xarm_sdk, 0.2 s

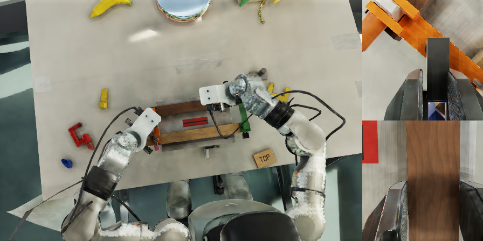R 338 -15 83, -1 42 -91, 100 5 1, 30. L 272 185 110, 33 -30 -90, -71 -70 -3, 14. Camera 176 101 833, 16 -2 -99, -10 -99 0
right.set_servo_cartesian([338.4, -15.0, 82.9, 179.5, -25.2, 92.9])
right.set_gripper_position(311)
left.set_servo_cartesian([272.1, 184.7, 109.5, -178.2, -26.4, -46.1])
left.set_gripper_position(144)

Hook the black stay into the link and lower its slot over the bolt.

right.set_servo_cartesian([338.4, -15.1, 82.9, 179.5, -25.2, 92.8])
right.set_gripper_position(0)
left.set_servo_cartesian([271.5, 183.4, 107.4, -178.1, -29.5, -46.6])
left.set_gripper_position(0)
